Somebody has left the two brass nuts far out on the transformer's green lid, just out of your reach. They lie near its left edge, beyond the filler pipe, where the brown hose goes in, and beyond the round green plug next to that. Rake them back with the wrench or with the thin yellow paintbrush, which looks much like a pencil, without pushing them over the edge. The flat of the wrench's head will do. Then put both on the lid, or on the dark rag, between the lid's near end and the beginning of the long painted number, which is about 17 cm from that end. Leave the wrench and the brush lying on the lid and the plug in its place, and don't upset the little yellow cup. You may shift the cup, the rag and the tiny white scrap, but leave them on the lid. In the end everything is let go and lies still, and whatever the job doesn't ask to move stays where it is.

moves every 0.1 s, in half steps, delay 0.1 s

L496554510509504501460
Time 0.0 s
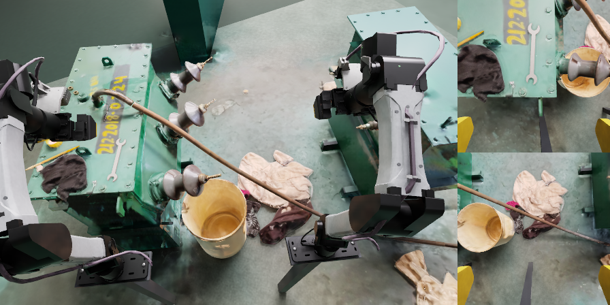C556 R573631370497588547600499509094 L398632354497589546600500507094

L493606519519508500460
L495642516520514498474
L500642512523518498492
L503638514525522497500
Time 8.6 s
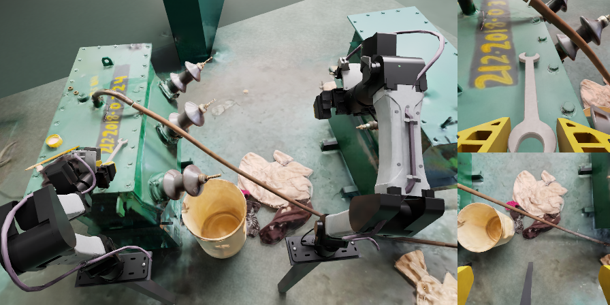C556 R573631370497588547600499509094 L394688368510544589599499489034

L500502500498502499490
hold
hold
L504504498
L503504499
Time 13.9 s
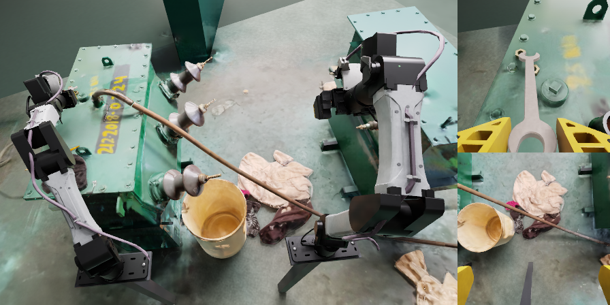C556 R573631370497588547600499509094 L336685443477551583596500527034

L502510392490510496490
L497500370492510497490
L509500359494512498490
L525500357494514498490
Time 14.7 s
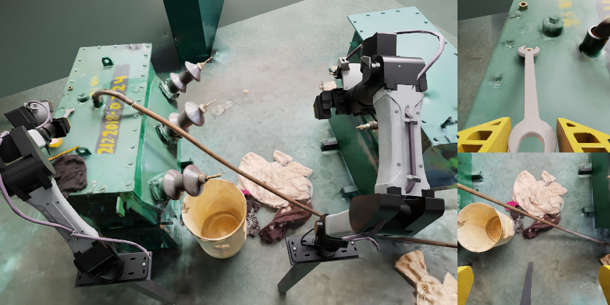C556 R573631370497588547600499509094 L341686406485555582598498519034

L540502395494516498490
L537502412496514500490
L530502441496512500490
L526502462498510499490
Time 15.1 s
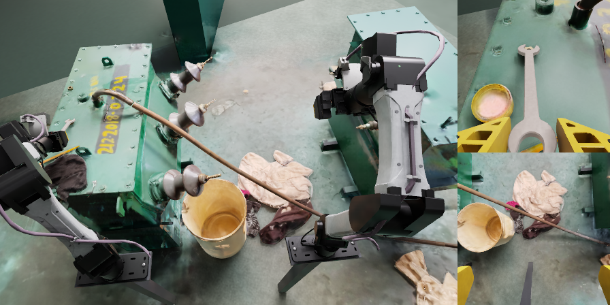C556 R573631370497588547600499509094 L344686394488557581599499515034

L510476504509504501490
L497450534519500500490
L485454583521492501490
L476470624517482499490
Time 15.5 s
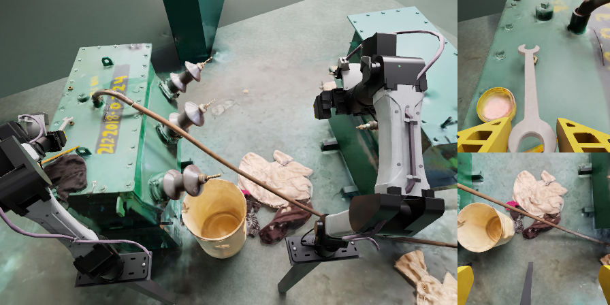C556 R573631370497588547600499509094 L342682397486552584599501516034

L478500647509476496490
L475520643506470494490
L464522638505466496490
L455516635505464496490
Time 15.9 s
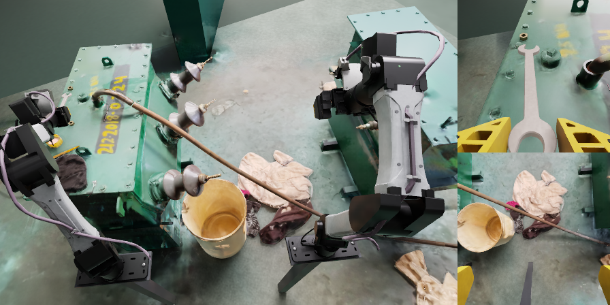C556 R573631370497588547600499509094 L338681426477545586597501526034

L462516608502472497490
L471520583499480497490
L481520556497486498490
L484516544497490501490
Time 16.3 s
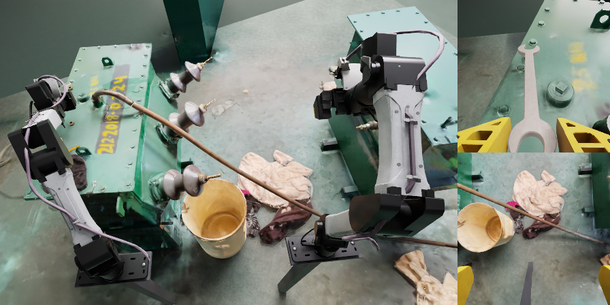C556 R573631370497588547600499509094 L333684444469545584594499535034

L489514536497492501490
L496512533
L500510519
L502508508
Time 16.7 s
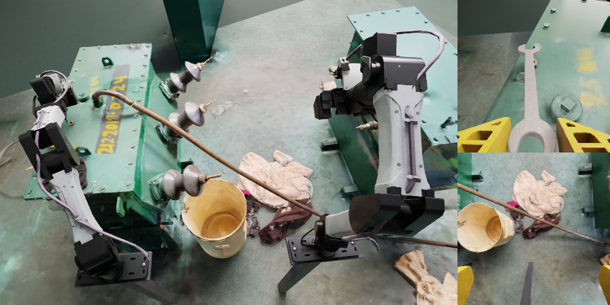C556 R573631370497588547600499509094 L332686449466546582593500538034

L503506502
L502504501
L503506499
L504510500
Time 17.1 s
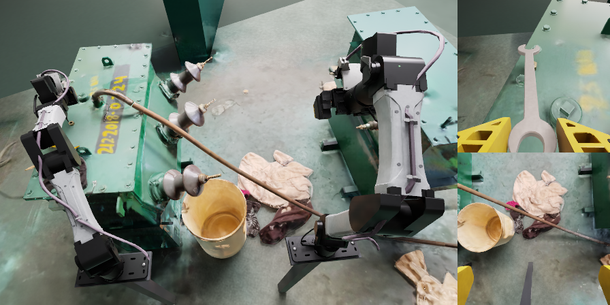C556 R573631370497588547600499509094 L331685450466545582592500538034

L504510500
L504508500
L503504499
hold
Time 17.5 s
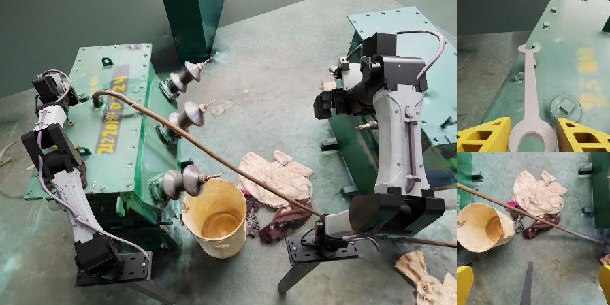C556 R573631370497588547600499509094 L332686450466546582592500538034

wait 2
L498510503
L496522507
L497532508
L498538503
L498524503
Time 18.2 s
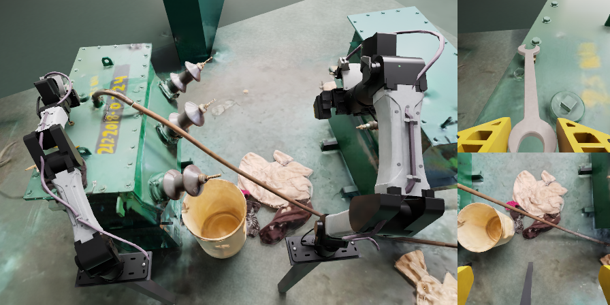C556 R573631370497588547600499509094 L332691450466547582592500538034

L499518502
L500516500
L501516498
L505514489497502498490
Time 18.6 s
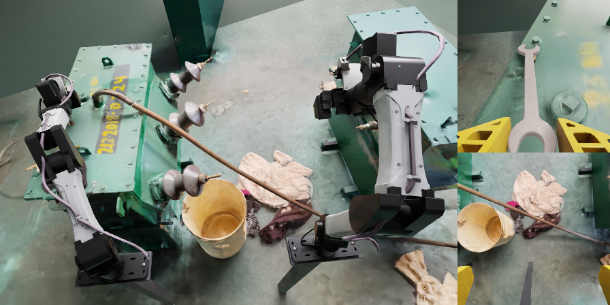C556 R573631370497588547600499509094 L332691451466546582592500538034

L510514480
L521514456495506497490
L532508435492510495490
L533504407487514494490
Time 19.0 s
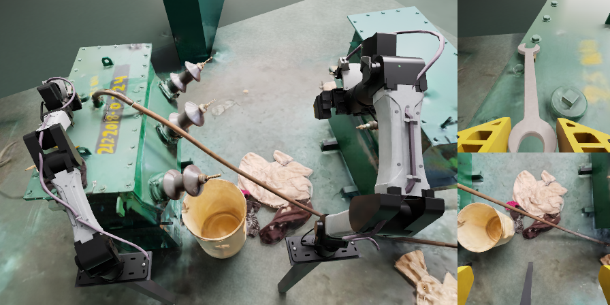C556 R573631370497588547600499509094 L334692447466545583593500538034

L531504392487518494490
L521500378487520494490
L507502369486520496490
L518500367488520497490
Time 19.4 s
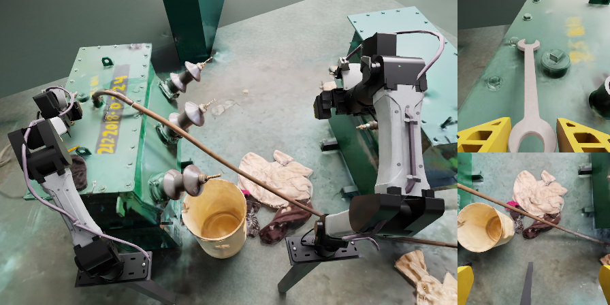C556 R573631370497588547600499509094 L339692433473549583595499531034

L536500369488520497490
L551498378488522497490
L557498387488522497490
L548498405489520498490
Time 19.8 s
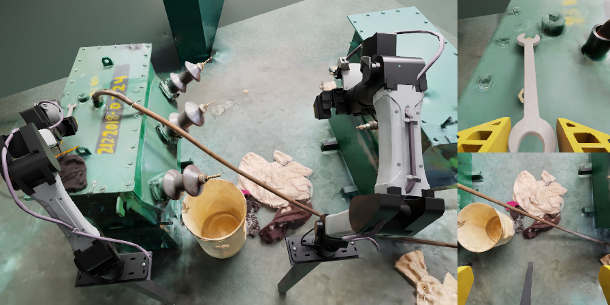C556 R573631370497588547600499509094 L344691412480555581597499524034

L539498420489516498490
L527498446492512497490
L518500464495510497490
L509464468499516497490
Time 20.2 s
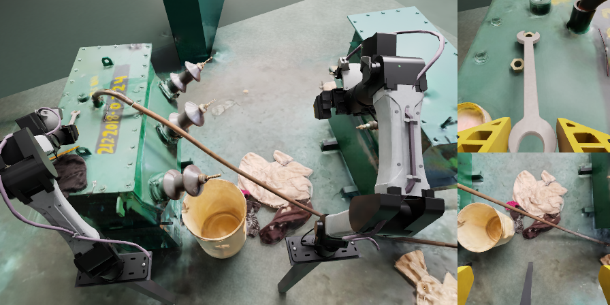C556 R573631370497588547600499509094 L347691405484559579598500520034

L506426461501524498490
L520420454509524501490
L531418458522522507490
L544432457525520506490
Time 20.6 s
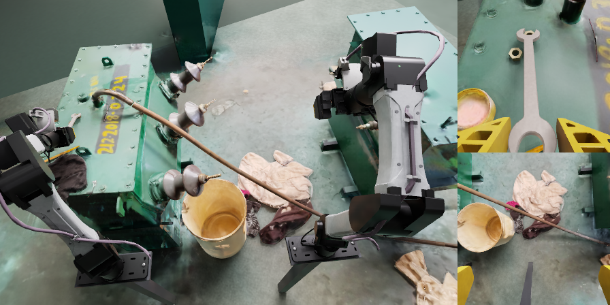C556 R573631370497588547600499509094 L348687400490561579599497514034

L549454453519518503490
L534470465513512501490
L521476475509510501490
L511476483509508501490
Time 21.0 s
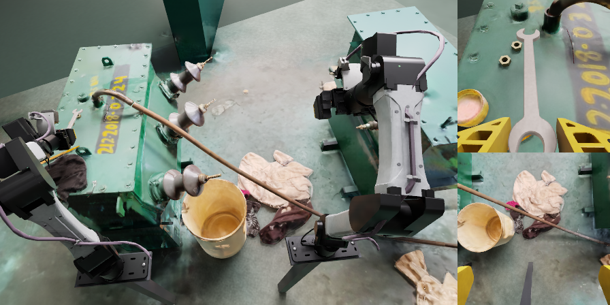C556 R573631370497588547600499509094 L353682395494555583600498509034

L508474484508506503490
L507476485508506503490
L507476485508506503490
L506478490506506502490
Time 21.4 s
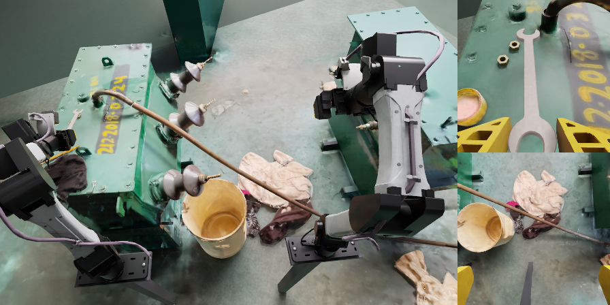C556 R573631370497588547600499509094 L354681395495554584600498508034

L506484494
L504496498
L502504497
L499506497
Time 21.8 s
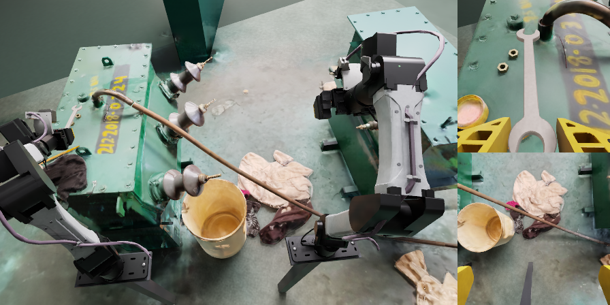C556 R573631370497588547600499509094 L354678394497551586600498505034

L499506497
L500504500
hold
L544506502497502501490
L586508503497506501490
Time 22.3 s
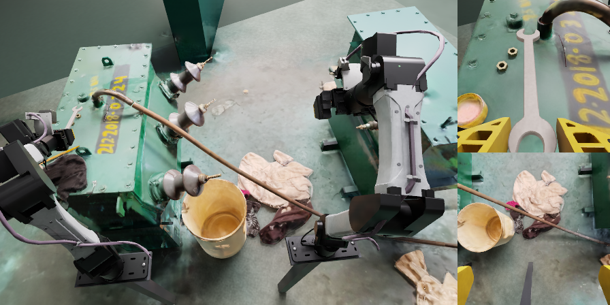C556 R573631370497588547600499509094 L355679393497552585600498505034

L620504505497508501490
L633496514499510502490
L625506513499506502490
L615522509497502501490
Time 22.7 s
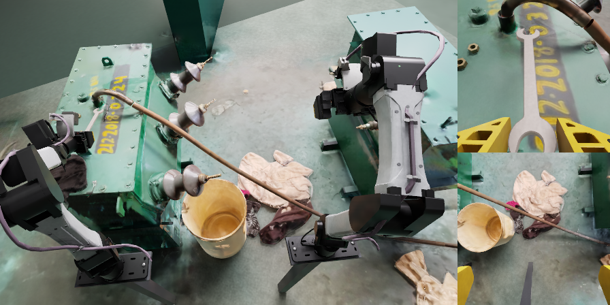C556 R573631370497588547600499509094 L375680393504553584600499496034

L588562506
L568592505496492500490
L532598499491490499490
L511608490482490495490
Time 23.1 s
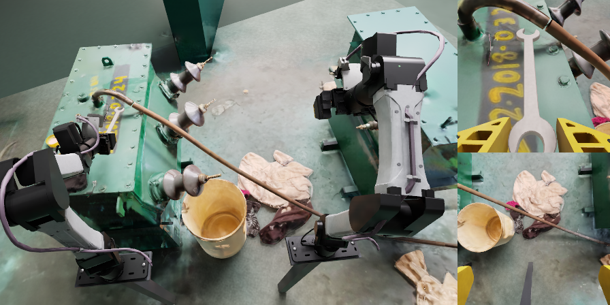C556 R573631370497588547600499509094 L390686395506550586600502492034

L499596487482490495490
L497580493487492499490
L499566494488494500490
L501570491485494498490
